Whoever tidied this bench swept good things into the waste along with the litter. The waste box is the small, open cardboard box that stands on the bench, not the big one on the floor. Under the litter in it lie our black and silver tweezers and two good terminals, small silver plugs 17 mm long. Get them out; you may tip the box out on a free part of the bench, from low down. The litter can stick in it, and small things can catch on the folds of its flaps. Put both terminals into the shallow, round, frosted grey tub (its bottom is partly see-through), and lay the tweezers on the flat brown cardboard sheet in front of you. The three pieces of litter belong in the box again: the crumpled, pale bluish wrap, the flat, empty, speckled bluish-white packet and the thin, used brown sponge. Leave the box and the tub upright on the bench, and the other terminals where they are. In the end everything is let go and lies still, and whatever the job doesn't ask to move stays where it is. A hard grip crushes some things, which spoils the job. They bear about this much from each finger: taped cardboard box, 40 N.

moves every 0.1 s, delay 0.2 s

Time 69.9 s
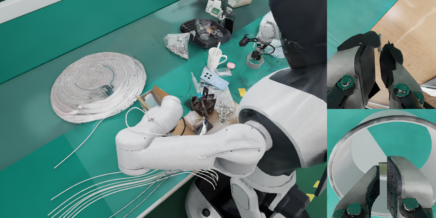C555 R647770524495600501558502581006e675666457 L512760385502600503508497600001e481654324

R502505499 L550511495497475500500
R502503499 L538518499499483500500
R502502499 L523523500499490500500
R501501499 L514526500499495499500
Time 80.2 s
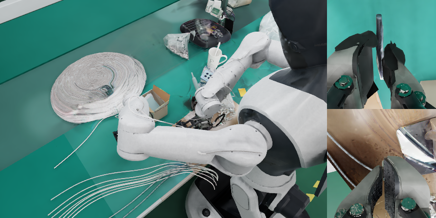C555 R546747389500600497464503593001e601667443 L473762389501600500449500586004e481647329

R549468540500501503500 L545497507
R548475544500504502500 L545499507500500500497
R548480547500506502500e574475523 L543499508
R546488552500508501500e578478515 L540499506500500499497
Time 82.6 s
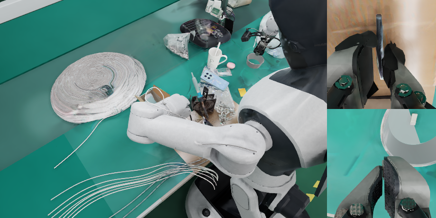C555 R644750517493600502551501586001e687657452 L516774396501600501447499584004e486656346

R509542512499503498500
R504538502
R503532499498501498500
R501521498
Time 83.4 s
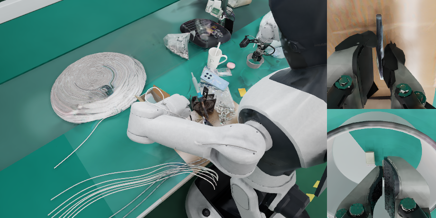C555 R650773526496600501559502581001e671668458 L516774396501600501446499584004e486656346

hold
hold
R500500499500500500514 L500500500500499500523
R500499500500500500512 L500500500500499500523
R501499500500500500509 L500500500500500500517
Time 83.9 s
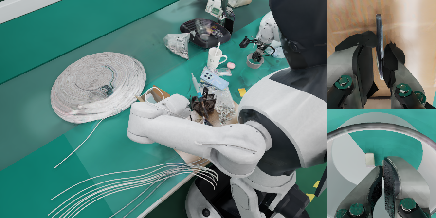C555 R650773526496600500559502581002e671668458 L516774396501600501446499584007e486656346

hold
hold
hold
hold
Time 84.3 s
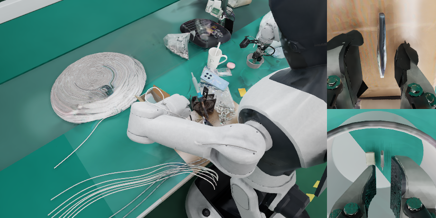C555 R650773526496600500559502581012e672668458 L516774396501600501446499584026e486656346

hold
R500488500500500500509 L500490500500500500514
R500476500500500500509 L500480500500500500514
R498459502502500502506 L498463500499501502510
R495448502504500505500 L496452497498502504500
R492449503510500513500 L494449495497504508500e495476488
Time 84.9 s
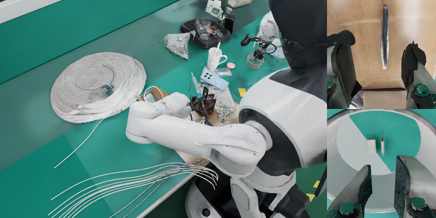C555 R651767525496600500558502581020e676665457 L516769395501600500446500584039e486653344

R491456502514500519500 L491453491496505511500e497480491
R495468499513500518500 L494463490496505509500
R494476500512500516500 L494470491495505509500
R495485500508500511500 L495480494496503507500
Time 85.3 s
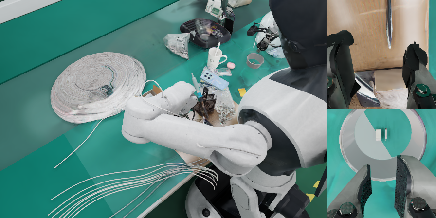C555 R648749526479597514558501582020e692658449 L513751392489599494451500587040e484644341

R498491499505501507500 L498488497498503504500
R498495500502500503500 L499494498
R499498501 L500498499
R499498501
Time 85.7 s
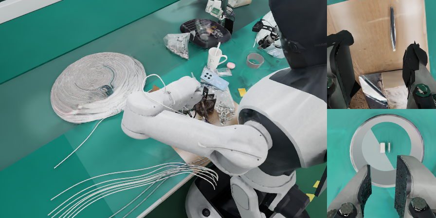C555 R647744525466591524558501582020e700658442 L512744389480598490455500589040e485640342

R498498501
R499498501
hold
hold
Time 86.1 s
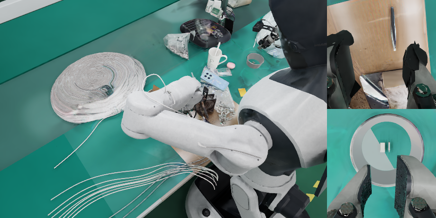C555 R647744526466591523558501582020e700657442 L512744389480598490455500589040e485640342

hold
hold
hold
hold
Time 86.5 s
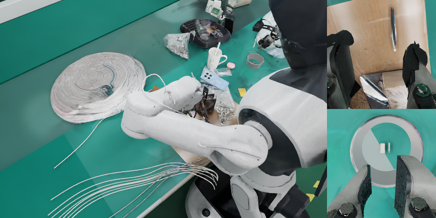C555 R647744526466591524558501582020e700657442 L512744389480597490455500589040e485639342

hold
hold
hold
hold
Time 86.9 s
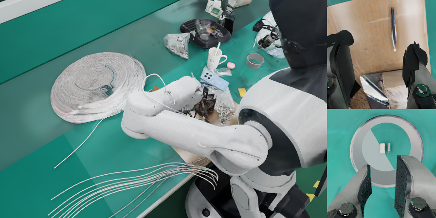C555 R647743526466591524558501582020e700657442 L512744389480597490455500589040e485639342

hold
hold
hold
hold
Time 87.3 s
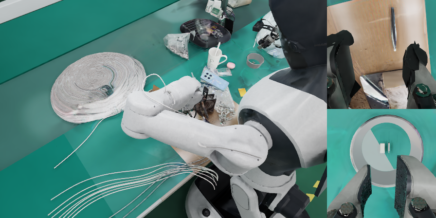C555 R647743526465591524558501582020e700657442 L512744389480597490455500589040e485639342

done
